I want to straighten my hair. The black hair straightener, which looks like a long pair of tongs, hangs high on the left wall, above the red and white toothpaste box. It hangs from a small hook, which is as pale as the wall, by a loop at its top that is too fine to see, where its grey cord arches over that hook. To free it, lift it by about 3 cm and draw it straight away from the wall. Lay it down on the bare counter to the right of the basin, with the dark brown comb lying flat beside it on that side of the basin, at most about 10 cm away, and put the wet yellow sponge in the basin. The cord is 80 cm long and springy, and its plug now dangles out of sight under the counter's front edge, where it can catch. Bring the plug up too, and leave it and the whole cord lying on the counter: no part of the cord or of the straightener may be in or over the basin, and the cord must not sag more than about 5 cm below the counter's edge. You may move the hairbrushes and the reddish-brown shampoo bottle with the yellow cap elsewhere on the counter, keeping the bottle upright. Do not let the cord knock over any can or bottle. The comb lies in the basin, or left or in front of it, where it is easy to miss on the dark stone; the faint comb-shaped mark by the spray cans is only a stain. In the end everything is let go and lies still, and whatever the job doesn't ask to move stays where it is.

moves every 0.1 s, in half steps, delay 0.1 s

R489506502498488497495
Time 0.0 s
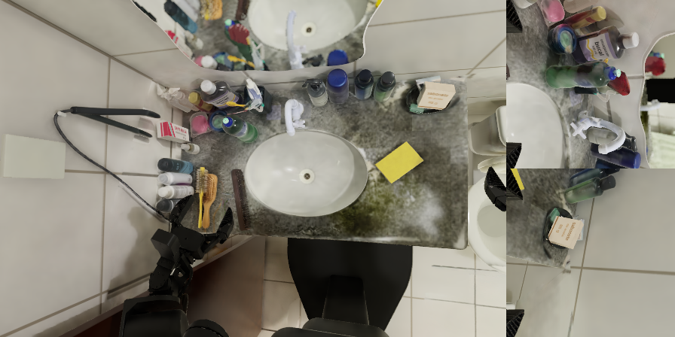C573 R582692267480560578597500524106e575678147 L415691244521559578596500473105e420649114

R481514503497474492495
R467526507496456486495
R457536506492444484500
R454540506491438482500
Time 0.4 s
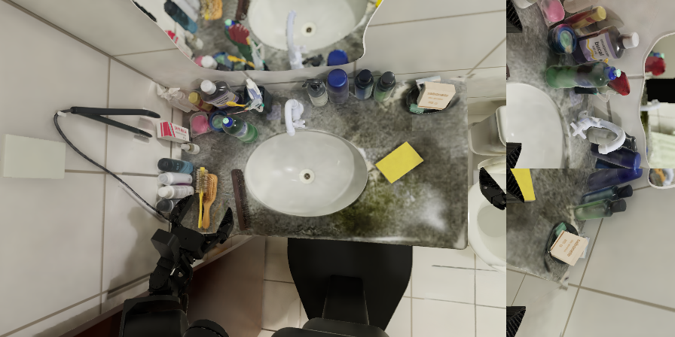C573 R577695269467562571589495546101e584674147 L415691244521559578596500473105e420649114

R457540506493438481500
R456540509493438481500
R454538510493438481500e586450575
R454536510493438481500
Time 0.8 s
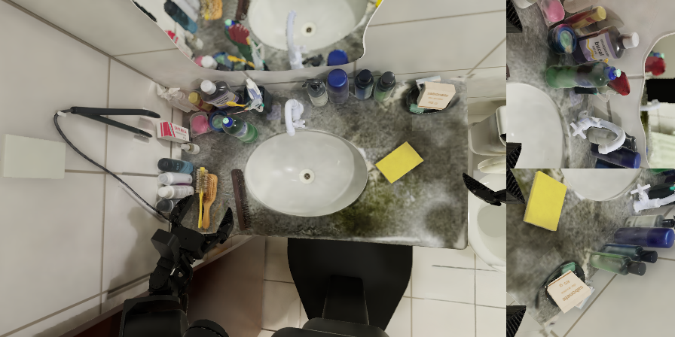C573 R567702270449571548559488580100e603665156 L415691244521559578596500473105e420649114

R456536509493438481500
R457534511493436481500
R459534514494438480500
R459532517495438482500
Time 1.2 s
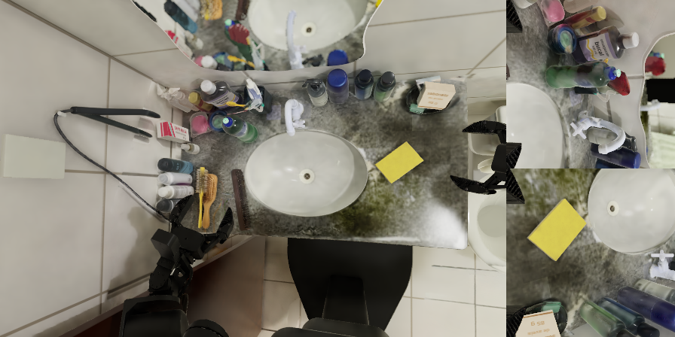C573 R558710271443580519516488598100e613657175 L415691244521559578596500473105e420649114

R455532515494438483500
R454530518495438482500
R450528518495438482500
R456524516495444484500
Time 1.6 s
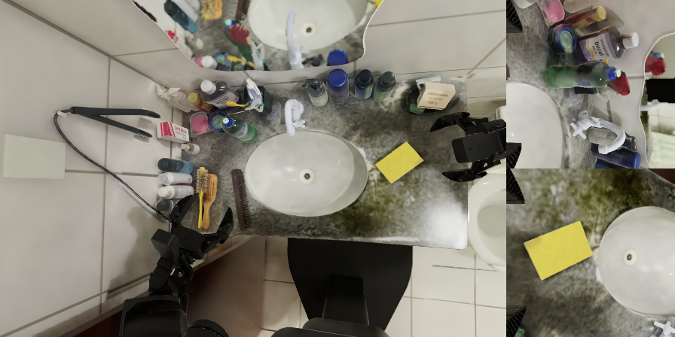C573 R550717272452588491471494595100e609658196 L415691244521559578596500473105e420649114

R461522518496452486500
R474516515499468491500e470482564
R480508510500478496500e487476546
R499504506500490496500
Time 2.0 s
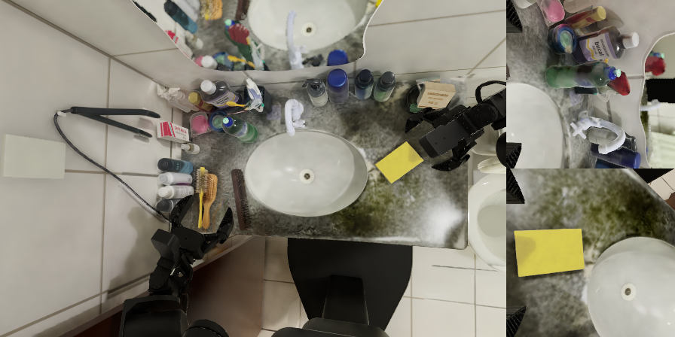C573 R543721275464590477444499583100e600658211 L415691244521559578596500473105e420649114

hold
hold
hold
R491512494
R485526488500498500500
